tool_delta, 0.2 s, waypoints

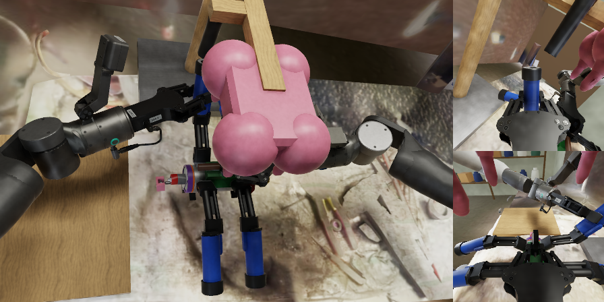R 163 557 272, -95 27 -15, -16 0 99, 18. L 106 515 385, 86 -9 51, 40 -50 -77, 30. Camera 707, 25 85 46, 96 -28 0

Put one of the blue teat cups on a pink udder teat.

R500500500500500500482 L494508494495507523470
